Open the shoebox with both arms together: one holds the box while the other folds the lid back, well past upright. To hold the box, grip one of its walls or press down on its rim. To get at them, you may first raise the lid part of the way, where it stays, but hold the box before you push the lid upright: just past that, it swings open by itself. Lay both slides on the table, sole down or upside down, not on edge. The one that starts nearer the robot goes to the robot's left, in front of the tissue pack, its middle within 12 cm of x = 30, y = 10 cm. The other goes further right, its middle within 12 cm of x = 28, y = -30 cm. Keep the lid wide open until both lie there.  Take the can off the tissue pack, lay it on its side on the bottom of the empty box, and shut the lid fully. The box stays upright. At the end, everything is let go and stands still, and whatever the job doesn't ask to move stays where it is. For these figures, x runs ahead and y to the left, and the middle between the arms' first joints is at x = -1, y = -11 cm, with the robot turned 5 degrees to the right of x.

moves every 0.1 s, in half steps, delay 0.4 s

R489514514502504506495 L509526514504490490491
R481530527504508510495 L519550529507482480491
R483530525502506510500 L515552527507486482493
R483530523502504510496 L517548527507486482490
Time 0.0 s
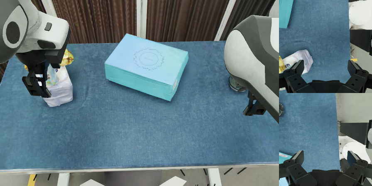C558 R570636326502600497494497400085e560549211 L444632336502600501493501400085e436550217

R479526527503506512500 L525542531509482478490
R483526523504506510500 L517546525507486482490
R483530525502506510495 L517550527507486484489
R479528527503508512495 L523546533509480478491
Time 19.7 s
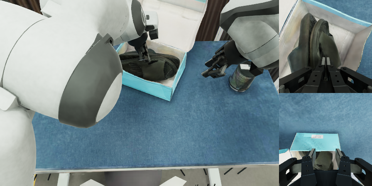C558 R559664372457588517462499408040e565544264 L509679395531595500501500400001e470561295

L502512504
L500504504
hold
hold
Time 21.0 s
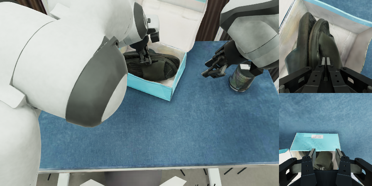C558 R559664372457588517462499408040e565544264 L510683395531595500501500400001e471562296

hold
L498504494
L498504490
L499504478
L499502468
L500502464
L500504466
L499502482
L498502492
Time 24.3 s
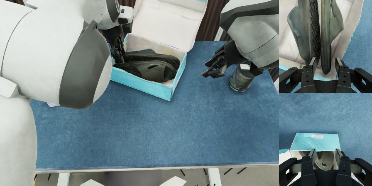C558 R559664372457588517462499408040e565544264 L484679398522597489494490401038e465562299

L500496500
hold
hold
hold
hold
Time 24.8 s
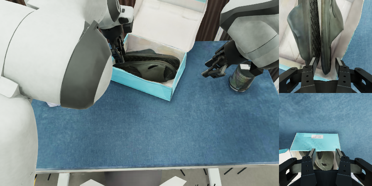C558 R559664372457588517462499408040e565544264 L484679398521597489494490401038e466562300

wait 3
L506518496502500500500
L510536494504500498500
L512546495
L510542498
L508530502
L510530502
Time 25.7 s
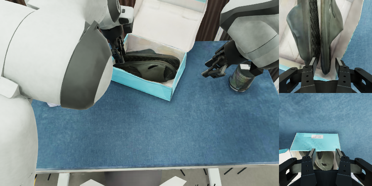C558 R559664372457588517462499408040e565544264 L485680398521597489494490401038e466563300

L504522502502500500462
L502510502500500500462
L500502500500500500465
L500500502500500500474
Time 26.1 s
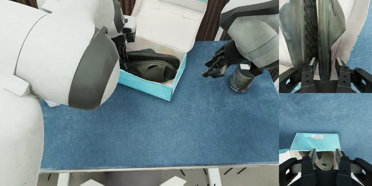C558 R559664372457588517462499408040e565544264 L487688396522597490494491401038e468565301

L500502500500500500482
L500504500500500500484
L502488502500500500484
L504472504500500500484
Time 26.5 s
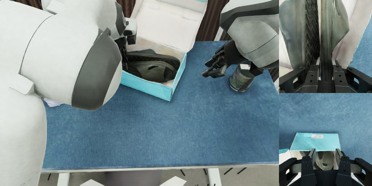C558 R559664372457588517462499408040e565544264 L487690397521597490494491401017e469566302

L504444504
L504426502
L502412500
L502404500
L502398502
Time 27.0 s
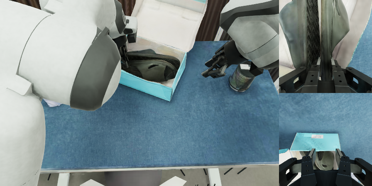C558 R559664372457588517462499408040e565544264 L488686397521597491494492401016e468564301

L500398502
L500442500
L500486498
L500512500
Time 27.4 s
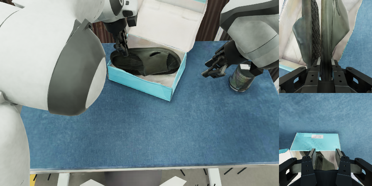C558 R559664372457588517462499408040e565544264 L488668398522597491494492400016e464558295

L502504504
L504494504
L502496500
Le490498502
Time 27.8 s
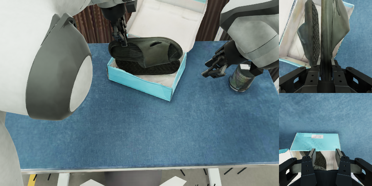C558 R559664372457588517462499408040e565544264 L488658397521597490495491401016e461555291

hold
hold
hold
hold
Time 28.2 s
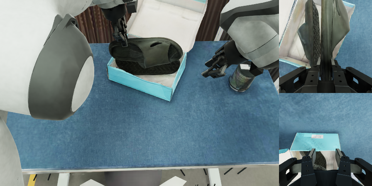C558 R559664372457588517462499408040e565544264 L488658398521597490494491401016e461555292

hold
hold
hold
hold
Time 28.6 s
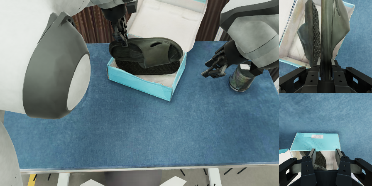C558 R559664372457588517462499408040e565544264 L488658397521597490494491401016e460555292

hold
hold
hold
L485502475494488496490
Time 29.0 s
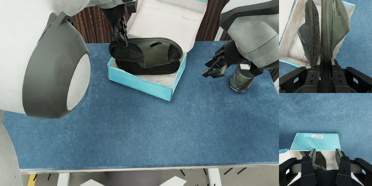C558 R559664372457588517462499408040e565544264 L488658398521597490494491401016e460555292

L470504449488476491490
L468502447488482491490
L472500451490482492490
L476504451488476491490
L476506451490482492490
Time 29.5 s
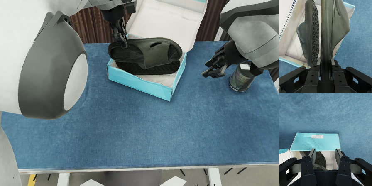C558 R559664372457588517462499408040e565544264 L487658395523597489501488401016e459554291

L470502453490482492490
L474502451488476491490
L474504453488480491490
L472502451490480492490
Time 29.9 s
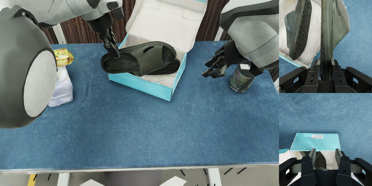C558 R559664372457588517462499408040e565544264 L480659383531594485515479403016e452549285

L472500449488476491490
L476504453490482492490
R487504513498496496500 L472504455490482492490
R475510529496490492500 L472502451488476491490
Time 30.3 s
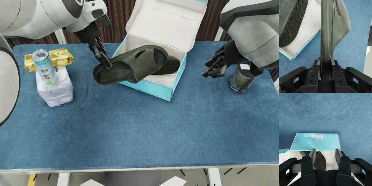C558 R559664372457588517462499408040e565544264 L474660373539590483528471409016e445546278

R474510533494492492500 L476502453490480492490
R478512533494492492500 L472500451490480492490
R481508531494490492500 L470504451486478493490
R477506529494492494500 L474504453490482494490
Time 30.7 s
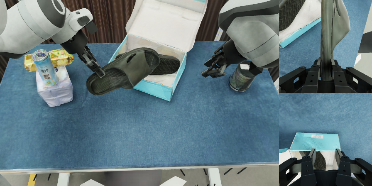C558 R557665373458589516464500407040e565545266 L468660363547587482541461417016e438544272

R475512531494490492500 L472500453490480492490
R479512531492488490500 L470500449488476491490
R479508529494492492500 L474504453490482492490
R474508533494492494500 L472502451490482492490
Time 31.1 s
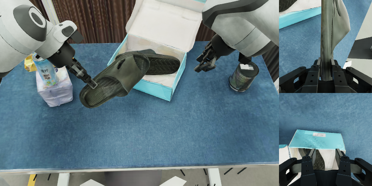C558 R552667380463592510470498405040e563547273 L462661353554582483550452428016e430543264

R479512529494490492500 L472502451486476491490
R481508529494492492500 L474504455490482494490
R474510533494492492500 L470508453490480492490e490506454
R475510531492488492500 L472512451486476491490e498504458
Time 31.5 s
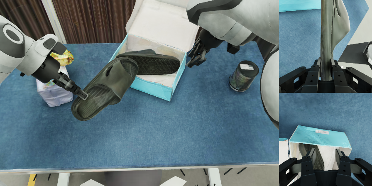C558 R547669386468595504477496403040e560550280 L456662343561578486558444441015e423543254

R481508529494490492500 L476512457490482492490
R477510531494492492500 L482522463492484492490
R479510529494490492500 L481536467488480493490
R479508529494492494500 L481542467490482494490
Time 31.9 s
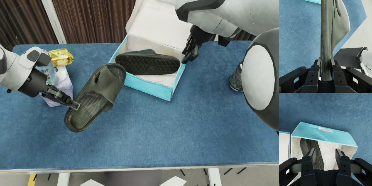C558 R542670391474597499484494402040e557554287 L450663333567573490563436456015e419544245

R479510529494494494500 L485546473494484494490
R483508525494492492500 L487552481492484492490
R477508531494490492500 L483568475490482494490
R483506519496494496500 L491542488494490496490
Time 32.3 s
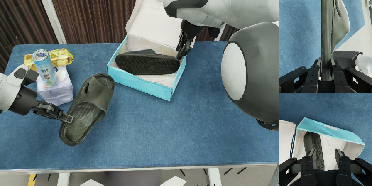C558 R537672398480598493490491401040e554559294 L446669324572569494565430471015e419545243

R489508518494496496500 L494532494498492496490
R489506520494494494500 L492534496496490496490
R481508527494492494500 L489548485496492496490
R481508521496494496500 L494536492496494496490
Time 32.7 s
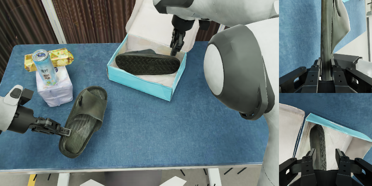C558 R533674403486598489496489401040e551564300 L443680318575566498565426483015e421544252

R496502510 L496516504
R496500510498496498500 L496512504
R489504512496494496500 L500510504
R485508515496496496500 L498514502
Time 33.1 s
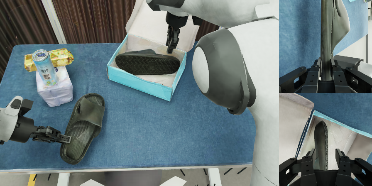C558 R530675407490599486500486401040e549569304 L441688316577564501564424489015e425544265

R489508514496498496500 L500512502
R495504512498496498500 L500510504
R493502512498496498500 L498510504
R489504512498496498500 L498512504
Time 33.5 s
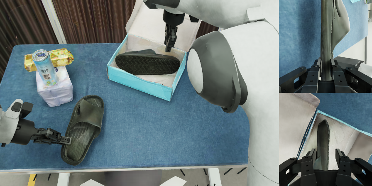C558 R528676409493599484502484401040e548573307 L441691316577563501563423490015e429545273

R494504508 L498508504
R498504504
hold
hold
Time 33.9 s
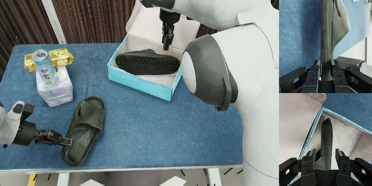C558 R526676411496598483504483402040e546576309 L441693316577563501563423490015e431546278

hold
hold
hold
hold
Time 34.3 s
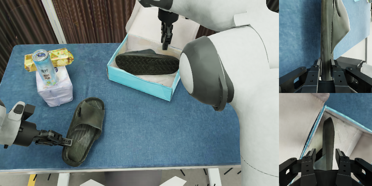C558 R526677412497598483504483402040e546578310 L441694316577563501563423490015e433547281

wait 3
R496518492498504500500 L496508500500498500517
R495538484500506500500 L492516500500498500517
R495548484 L486520501500500500540
R496542490502504500500 L482518505500502500537
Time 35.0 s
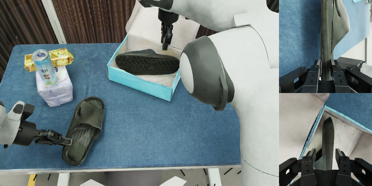C558 R526677412496598482505483402040e546578310 L441694316577563502563423490015e433547282

R496530492 L466514508500500500529
R496530496 L454512508500500500520
R496522496500500500460 L450498510506502500513
R498508500500500500460 L456486510512506499505
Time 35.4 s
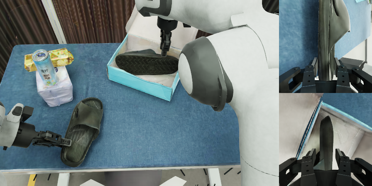C558 R525685409496598482502482402040e545578310 L439697316577563502563423490036e435550287

R500496502500500500463 L463464512522506499506
R500496500500500500471 L465452512530508497505
R500500498500500500473 L469442515534510498507
R500500500500500500474 L469446511532510497500
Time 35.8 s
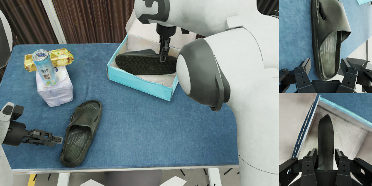C558 R524690408496598482501482402033e545580311 L429698319577563504563424487061e434553293

R500484500500500500474 L469448513532510499507
R500466500 L471446515534510500505
R500440494 L469446515532510497508
R502426490 L469450517532510497505
